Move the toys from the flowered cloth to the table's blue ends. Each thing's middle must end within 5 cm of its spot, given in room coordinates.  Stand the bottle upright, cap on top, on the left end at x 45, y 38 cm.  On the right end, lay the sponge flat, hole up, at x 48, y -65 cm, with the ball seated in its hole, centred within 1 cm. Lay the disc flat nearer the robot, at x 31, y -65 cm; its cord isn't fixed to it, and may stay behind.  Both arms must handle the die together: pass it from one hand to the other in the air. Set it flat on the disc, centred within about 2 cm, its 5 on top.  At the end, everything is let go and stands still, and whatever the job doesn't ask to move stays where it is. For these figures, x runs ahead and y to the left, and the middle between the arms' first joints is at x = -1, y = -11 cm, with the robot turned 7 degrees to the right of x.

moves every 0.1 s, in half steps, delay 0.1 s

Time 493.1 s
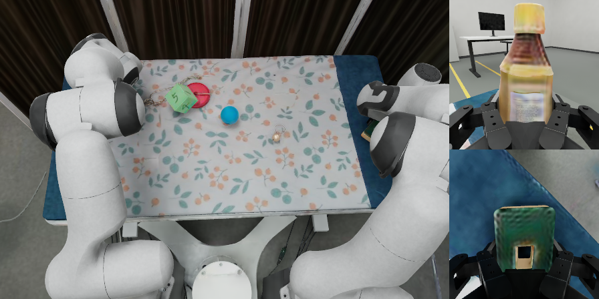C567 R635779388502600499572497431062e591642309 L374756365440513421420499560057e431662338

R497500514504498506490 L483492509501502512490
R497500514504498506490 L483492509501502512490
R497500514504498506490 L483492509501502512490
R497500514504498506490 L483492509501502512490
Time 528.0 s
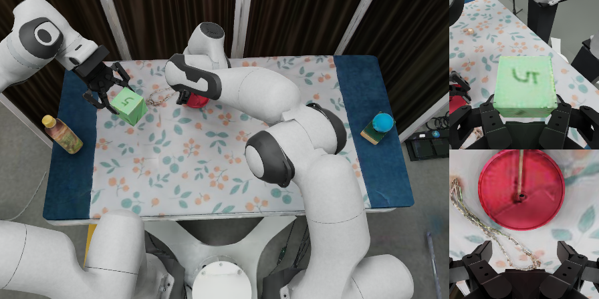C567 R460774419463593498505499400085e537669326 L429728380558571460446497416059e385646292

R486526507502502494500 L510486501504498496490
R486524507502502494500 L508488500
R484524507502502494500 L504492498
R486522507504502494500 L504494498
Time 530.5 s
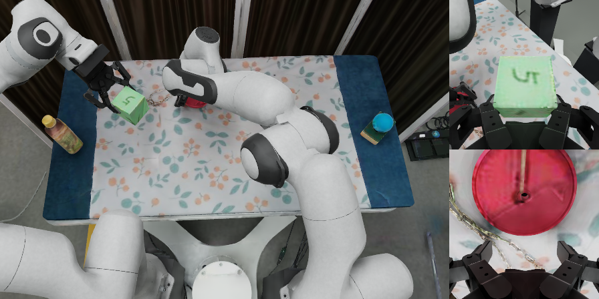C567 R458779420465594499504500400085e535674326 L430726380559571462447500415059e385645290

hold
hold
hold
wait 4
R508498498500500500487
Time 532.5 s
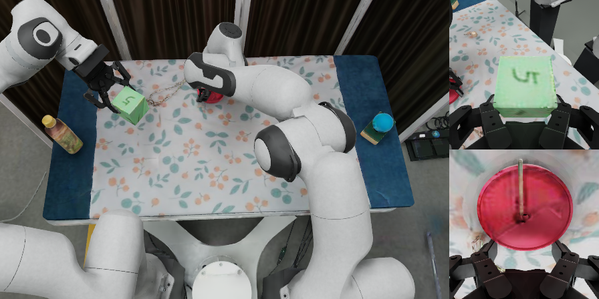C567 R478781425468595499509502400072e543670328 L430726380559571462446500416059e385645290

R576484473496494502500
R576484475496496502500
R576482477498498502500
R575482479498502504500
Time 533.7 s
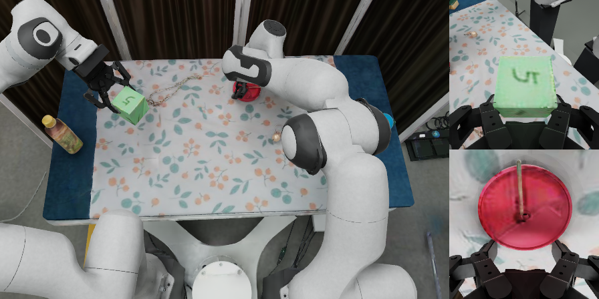C567 R511780428470595501497500400072e556663328 L430726380559571462446500416059e385645290

R576484475500528502500
R574484472500530502500
R576484471500532502500
R576484467500534502500
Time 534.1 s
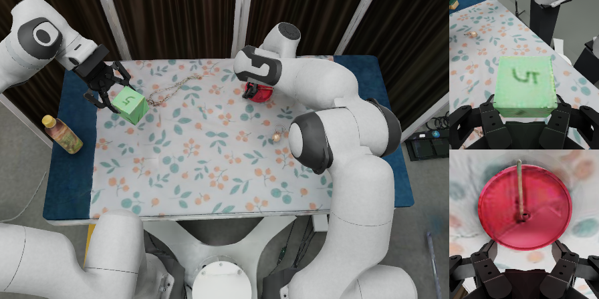C567 R522780429471596506484501401072e559660327 L430726380559571462446500416059e385645290

R576484463500534504500
R575484458500534504500
R575486457498536502500
R575486453498536502500
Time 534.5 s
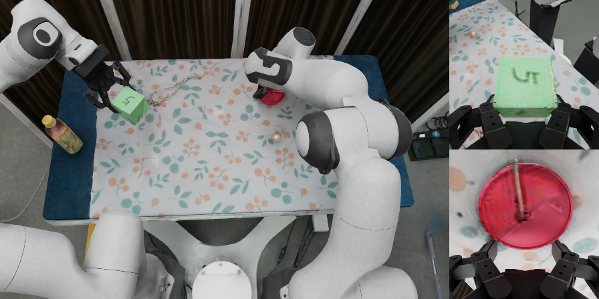C567 R533780429472595511468501405072e562656325 L430726380559571462446500416059e385645290

R573484450498536502500
R569484446500534502500
R570484442500534502500
R568484438500532502500
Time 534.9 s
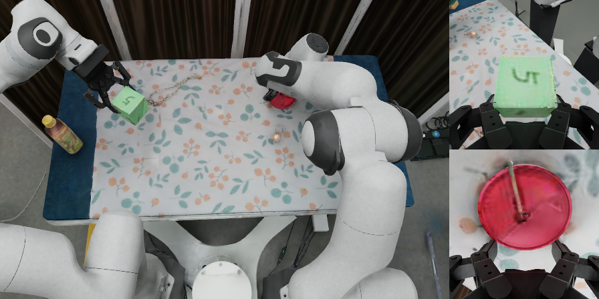C567 R543780426475596515452501412072e564653323 L430726380559571462446500416059e385645290

R568484434498530502500
R568484432498528502500
R566484430500528502500
R565484428500526502500
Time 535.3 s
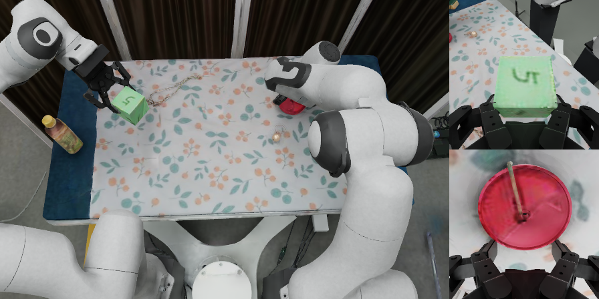C567 R553780422478596518440501420072e566649320 L430726380559571462446500416059e385645290

R561484424500524502500
R559484419498522500500
R557484417498520500500
R555486417500516500500
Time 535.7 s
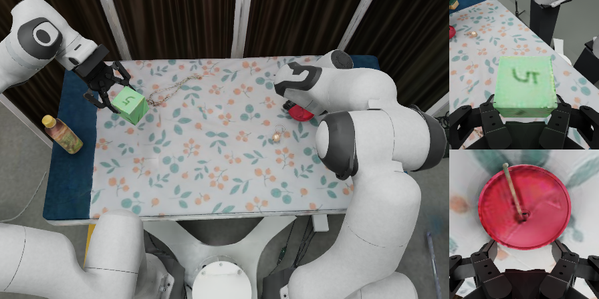C567 R562780416480596520432501427072e569645317 L430726380559571462446500416059e385645290

R555486415500516502500
R555486413500512502500
R553486413500508502500
R549486413500506500500
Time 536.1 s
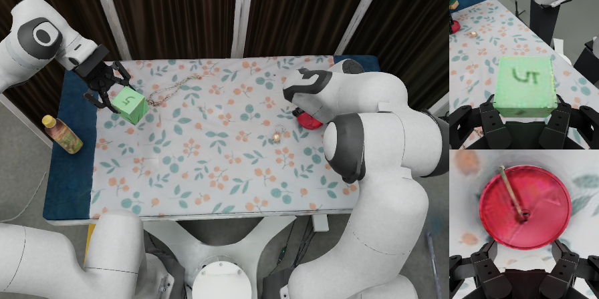C567 R571780409482596521426500433072e571642314 L430726380559571462446500416059e385645290

R545486413
R543486412
R542486410
R544484411
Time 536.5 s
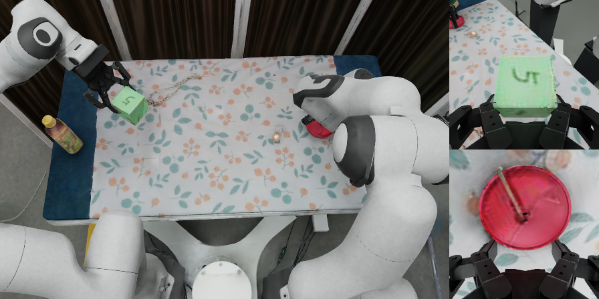C567 R579780401483596520424500435072e574639311 L430726380559571462446500416059e385645290

R544484411
R542486410
R542486410500496500500
R540486410500494498500
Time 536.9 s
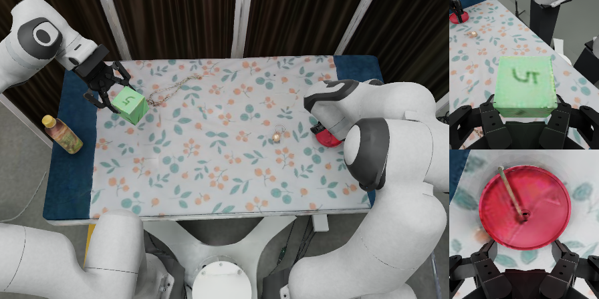C567 R586780392482596520424500435072e578636307 L430726380559571462446500416059e385645290

R540486410500492498500
R539486412502490500500
R539486412502490500500
R539486412502488500500
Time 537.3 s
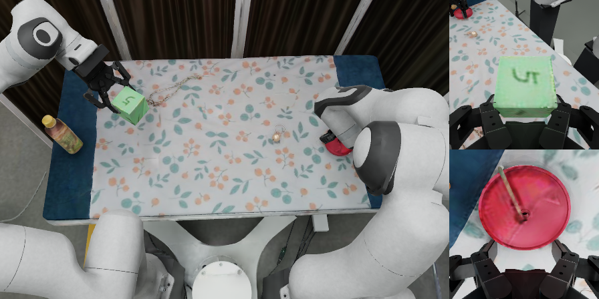C567 R593780384483597519426500433072e580634304 L430726380559571462446500416059e385645290

R540486410502488500500
R535486412500486500500
R535486412500486502500
R533488412500484502500
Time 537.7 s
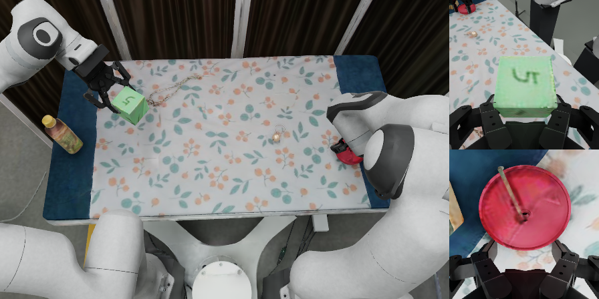C567 R601780376483597518429501429072e583632300 L430726380559571462446500416059e385645290

R535488414500484502500
R537488414500484502500
R537486416500484502500
R539486416500482502500
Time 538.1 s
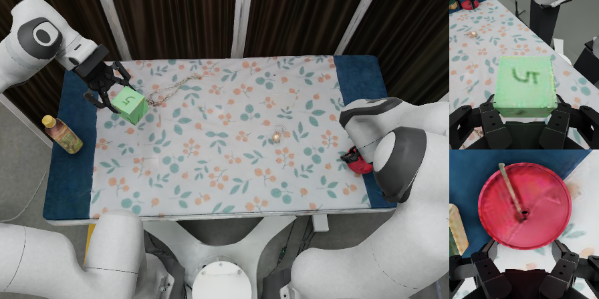C567 R608780368482597517434501425072e586630297 L430726380559571462446500416059e385645290

R539486416500482502500
R539488420500484502500
R535488426498484500500
R522488437498486500500
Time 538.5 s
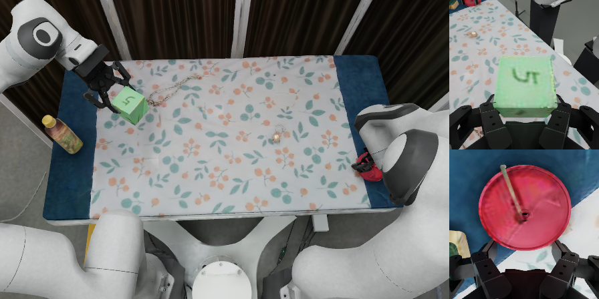C567 R616780361481597516439501421072e589630294 L430726380559571462446500416059e385645290

R514488443498488502500
R507488448500490502500
R505490450500492502500
R505490450500492502500
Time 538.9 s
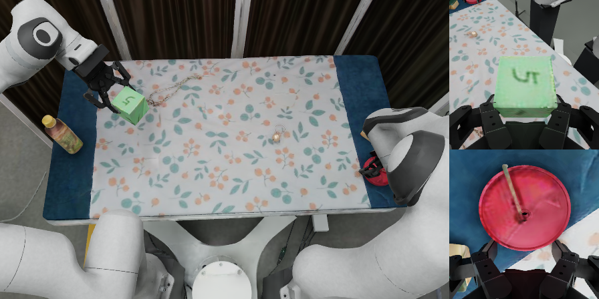C567 R621780357481597515442501419072e590629293 L430726380559571462446500416059e385645290

R499490456500492502500
R499490456500494502500
R501490456498494502500
R501490456498494502500
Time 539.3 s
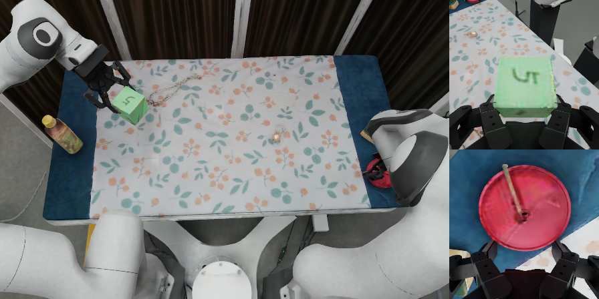C567 R623780355481597515443501418072e591629292 L430726380559571462446500416059e385645290

R501490456500494502500
R496488462
R492488463
R488488465
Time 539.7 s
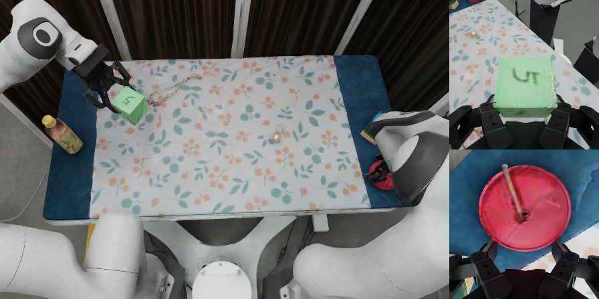C567 R625780354481597514443501418072e591629292 L430726380559571462446500416059e385645290

R486490467
R486490467
R486490467
R486490467
R486490467
R488490471
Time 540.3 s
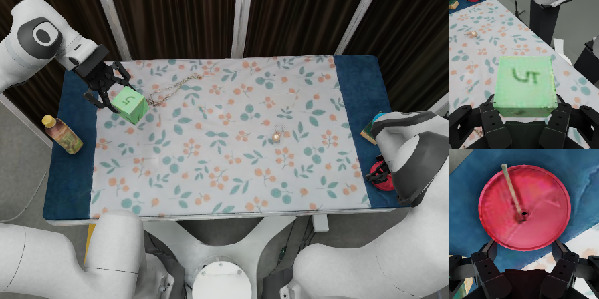C567 R625780353481597514444501417072e591629291 L430726380559571462446500416059e385645290

R489490481
R492492494
R494494502
R498498506
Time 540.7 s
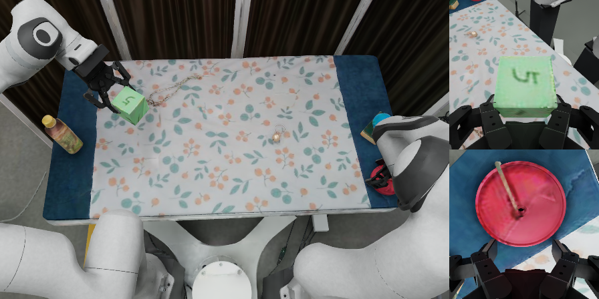C567 R624779349480597514445500416072e590627289 L430726380559571462446500416059e385645290

R500502508
R500504508
R500504508
R502504508
R502504508
R502504508
R502504508
R502504508
R502504508
R502504506
R504504506
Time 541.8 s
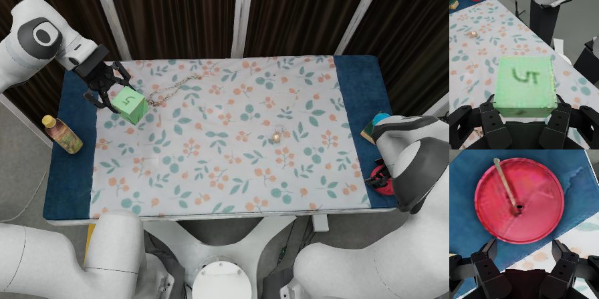C567 R623779349480597514445501416072e590627288 L430726380559571462446500416059e385645290

R504504506
R504504506
R497486510500500500513 L520502501
R489468515500500500513 L538504500
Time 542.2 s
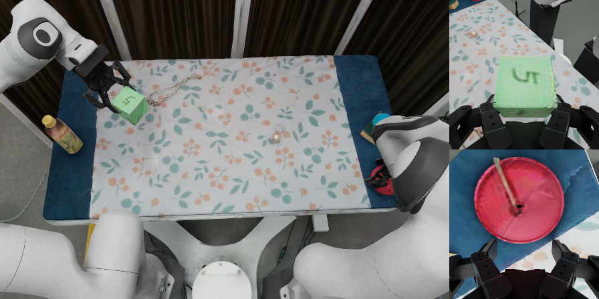C567 R623779349480597514445501417073e589627288 L430726380559571462446500416059e385645290

R475446520500500502510 L566508498
R462428524 L588512495
R457424521500500502500 L593512492
R447422515504500504500 L597510490
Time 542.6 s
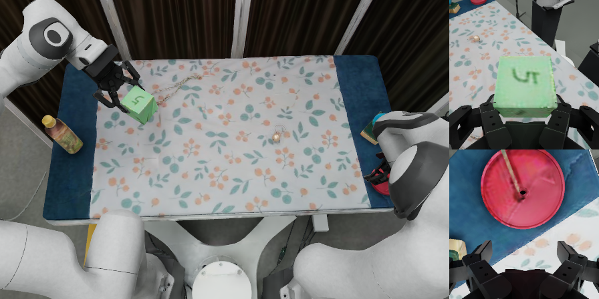C567 R620773352478596515445501416085e587625285 L439726381560571462445501416059e386645292

R438426506504500508500 L597510490
R434430498505502510500 L597510490e525482512
R430432498507504512500 L599510490e527482514
R426432499507504512500 L601510490
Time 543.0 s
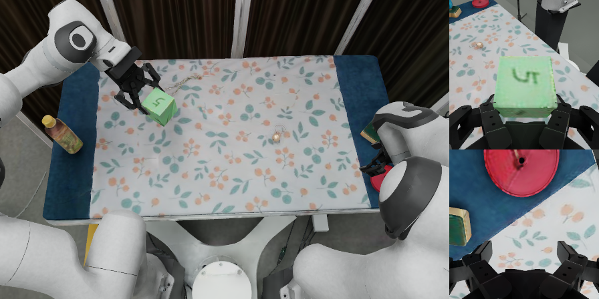C567 R613762355473595518446501416085e580621278 L453728380560570462445501417059e389643295

R426432499507502512500 L599510490
R426432499509500513500 L601510490
R426430501509502515500 L601510490
R428432500509502515500 L601510490
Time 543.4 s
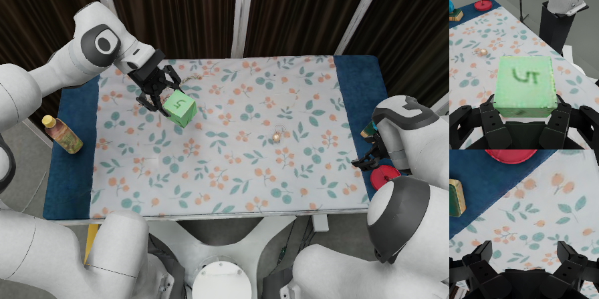C567 R603752357466591522446500416085e574618270 L467729380559571462445501417059e393642298

R428432500509502513500 L601508490
R428434500509500513500 L601508490
R428434500507500512500 L601506490e532494528
R428434500507502512500 L601508492e534494530
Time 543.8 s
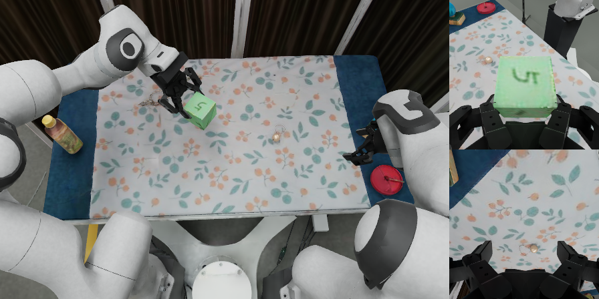C567 R593743358459587527446501416085e568617262 L482731379559571462445501417059e396642303

R428434500507504514500 L601510492
R428436500507504514500 L597512492
R428436500507504514500 L597514492
R428436500507504514500 L597512492
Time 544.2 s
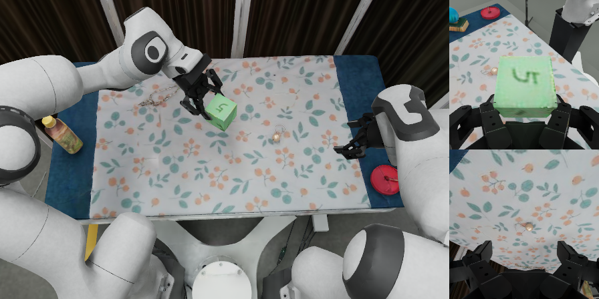C567 R583733360452582531447501415085e564616255 L497732379559571462445501417059e402641308

R428436500507504514500 L597512494
R428438500507504514500 L599512494
R426440499507504514500 L600510496496496500490
R426442501507504514500 L600508498496496500490
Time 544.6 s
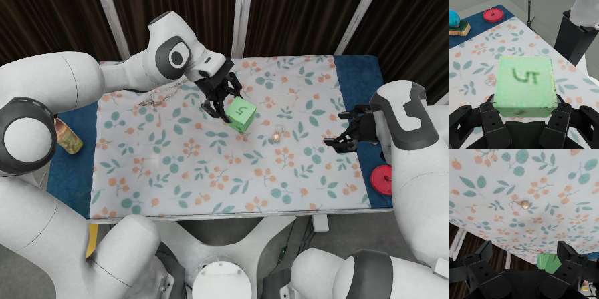C567 R573723362446576535447502415085e560617248 L511734378558572462445501417059e408642313

R426468505503504512500 L598506500496496498490e543514543
R431492510501504510500 L592504500494496498490e540516541
R439512510500502506500 L582504501494496498490
R451522511 L568504500494494498490
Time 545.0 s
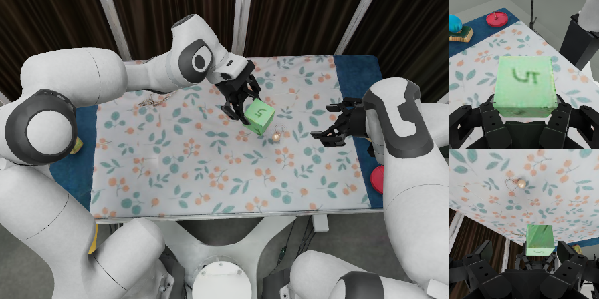C567 R563717364441571538447502415085e558618243 L524735377558572462444501417059e415642318

R467522512498504502500 L552502501496494498490
R477526513 L544502501494494496490
R483530513 L538502500494496496490
R487532513 L536502500494496496490
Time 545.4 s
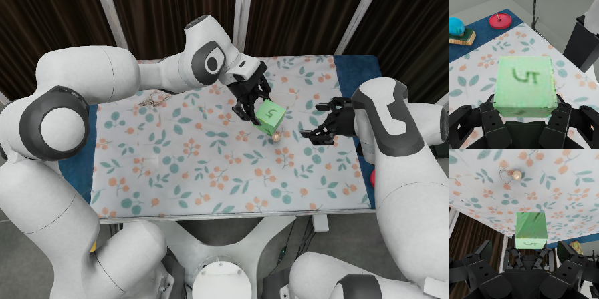C567 R557718365439570538447501415085e558617244 L531736377557573463445501417059e419643321

R487532511 L536502498494496496490
R489532511 L536502498494496496490
R489530511 L536502498492496496490
R489528511 L536502498492496498490
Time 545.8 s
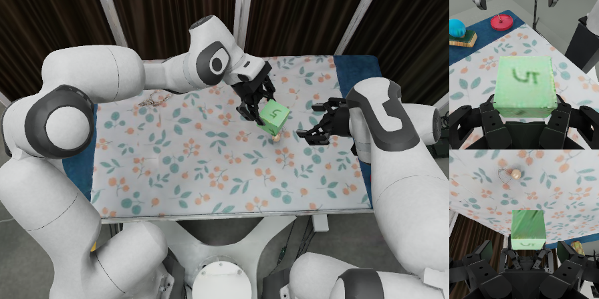C567 R555721366439569538447500415085e559617246 L534736378558573463445501417059e421644322

R491524511 L532502498492496498490
R495520510 L526502498494496496490
R498516508 L520502497494496496490
R500514508 L514502497494496496490
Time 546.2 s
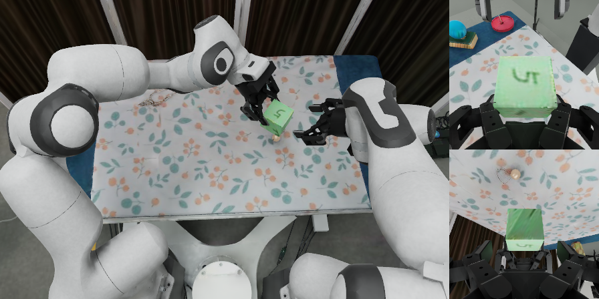C567 R554722367439570538447500415085e560617247 L536736378558573463445501417059e422644323

R500512508 L514502497494496496490
R500512508 L514502497494496496490
R500512508 L514502497494496498490
R500512508 L514502497494496498490
R500512508 L514502497494496498490
R500512506 L514502497494496498490
R500508504 L514502495494496498490
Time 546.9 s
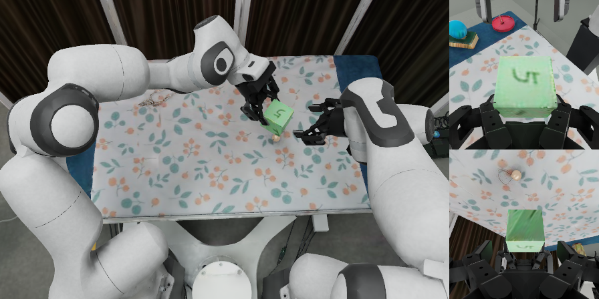C567 R553723367440570538447501415085e560617248 L536736378558573463445501416059e422644324

R502504504 L512502497494496496490
R504500502 L510500497
R504498502 L506498498
R504496502 L506498498
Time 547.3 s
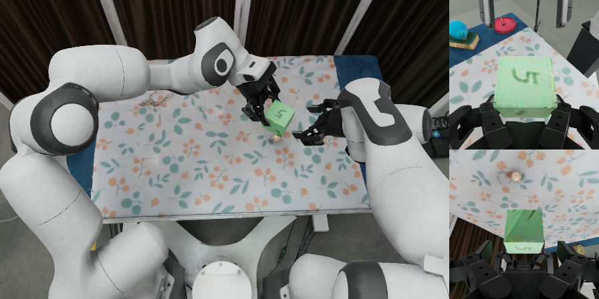C567 R553725367440571538446500416085e560617249 L538737378559571462446500416059e422645324

R504496502 L504496498
R504496502 L504496498
R504496502 L504496498
R504496502 L504496498
R504496502 L504496498
R502496502 L504496498
L502498498
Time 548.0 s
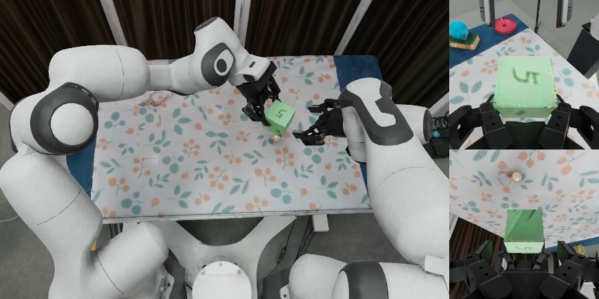C567 R554724368440571538446500416085e561617249 L538737378559571462447499415059e421646325

hold
hold
hold
hold
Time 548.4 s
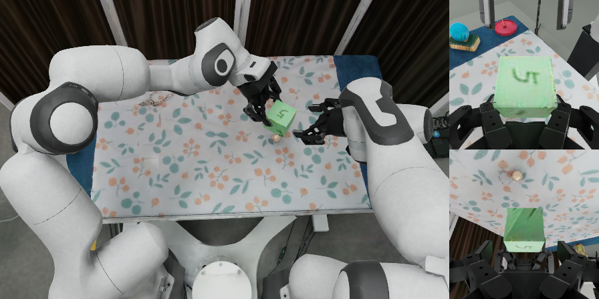C567 R554724368440570539446500416085e561617249 L539736377560570462447499415059e421646325

L496500500
R492512505
R483524511
R473538518
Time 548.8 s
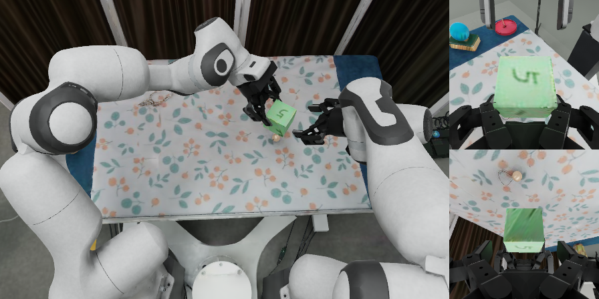C567 R553724368440570538446500416085e561617249 L538736378560570462447500415059e421647325

R468546524
R475538520
R477536521
R479532523
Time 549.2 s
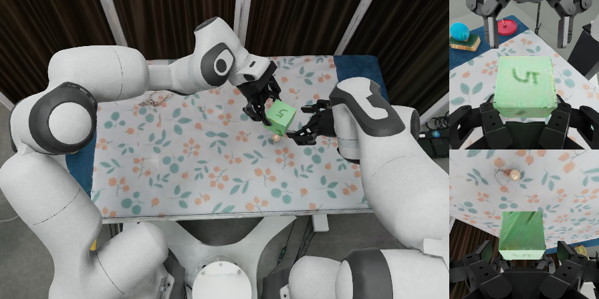C567 R549729370440570538446500416085e562616254 L538736378560570462447500415059e421647325

R479528521
R483522517
R485520515
R487518515
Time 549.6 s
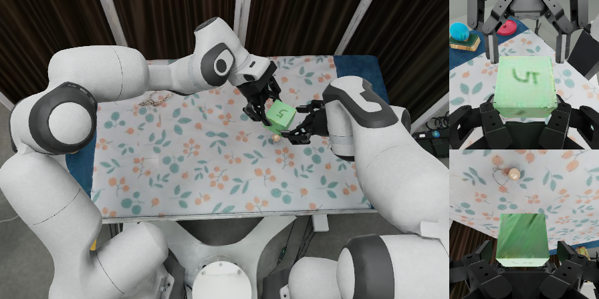C567 R547733372440571538446499416085e563616258 L538736377560570462447500415059e421647325

R487518515
R485518513
R485518513
R487516513
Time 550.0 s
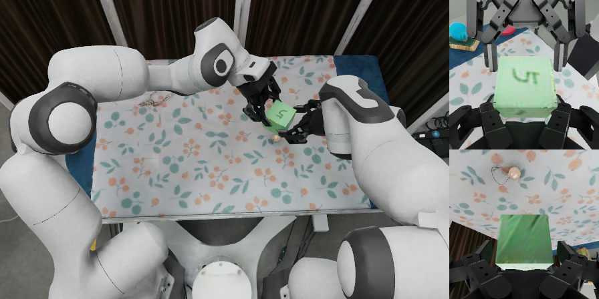C567 R545735373440570538446499416085e563617261 L538736377560570462447499415059e421647325

R491512511
R493508510
R496504508
R496504506
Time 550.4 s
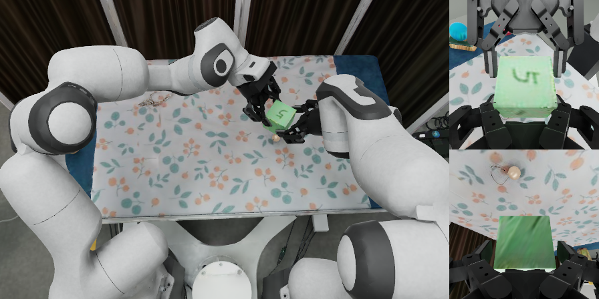C567 R544736374440571538446499416085e564617263 L538736377560570462447499415059e421647325

R498502504
R498504504
R498504504
R498504504
R498504504
R498502504
R498502504
hold
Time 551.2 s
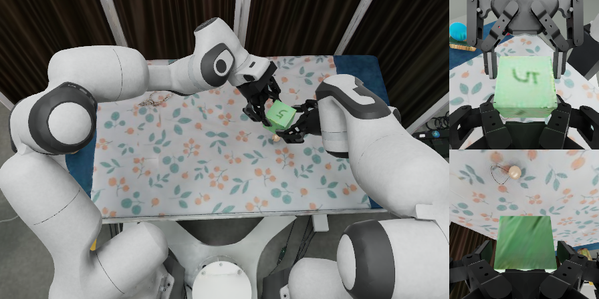C567 R544736374440571538446500416085e564617263 L538736377560570462447499415059e421647325

hold
hold
hold
R500500502500500500460
R500500500500500500460
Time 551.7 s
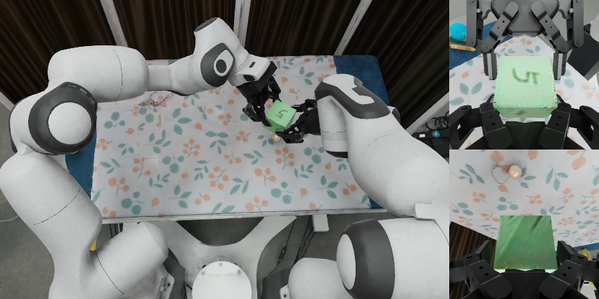C567 R543737374440571538446500416083e564617264 L538736377560570462447499415059e421647325

R502500500500500500460
R502500500500500500460
R502500500500500500460
R504502498500502500460 L502498498
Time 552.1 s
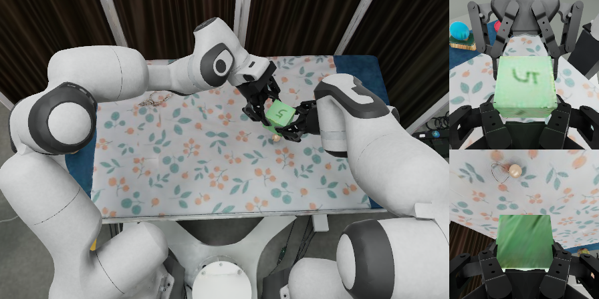C567 R543736374440571538446500416059e564617264 L538737378560571462447500415059e420647325

R504502498500502500460 L502498496
R504502498500502500460 L502498496
R504502498 L502498496
R504502498 L502498496
R504502498 L502498496
R504502498 L502498496
R504502498 L502498496
